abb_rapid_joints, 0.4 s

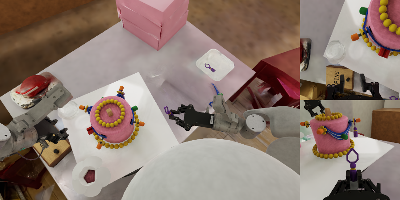R joints 67 97 -127 -129 48 -39 2, 288 -151 233, 64 76 -10, 76 -65 -3, 14. L joints -109 71 98 -120 -53 63 -40, 397 200 307, 34 -27 -90, -89 -41 -21, 33. Camera 108 37 897, 37 -19 -91, -47 -89 0
T_ROB_R: MoveAbsJ [67.0,96.6,-126.6,-129.0,48.3,-38.7,1.9], vmax, fine, tool0;
T_ROB_R: g_MoveTo 14.4;
T_ROB_L: MoveAbsJ [-109.4,70.8,97.8,-120.4,-52.9,63.4,-40.3], vmax, fine, tool0;
T_ROB_L: g_MoveTo 33.5;

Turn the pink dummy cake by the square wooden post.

T_ROB_R: MoveAbsJ [63.2,80.4,-130.1,-130.1,30.7,-47.1,-19.5], vmax, fine, tool0;
T_ROB_R: g_MoveTo 0.0;
T_ROB_L: MoveAbsJ [-119.8,59.9,102.5,-115.3,-38.6,47.4,-63.2], vmax, fine, tool0;
T_ROB_L: g_MoveTo 33.9;
